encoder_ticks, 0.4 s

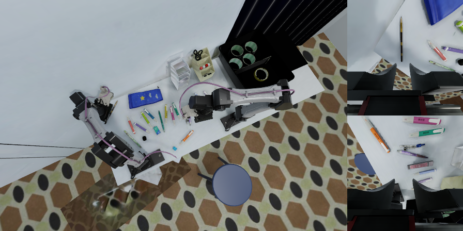R joints 65 76 62 -60 -4 -14, 99 -88 128, 5 28 -96, 98 -18 0, 54. L joints 17 100 78 -56 15 65, 338 401 92, 26 -19 -95, -75 -66 -7, 39. Camera -23 149 1023, 20 -10 -98, -44 -90 1
2786,2909,2759,1361,1998,1888,54,2245,3189,2933,1406,2222,2786,39

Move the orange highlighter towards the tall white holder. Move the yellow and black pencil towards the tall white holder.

2909,3032,2773,1442,1993,1841,45,2249,3247,2917,1449,2228,2895,34
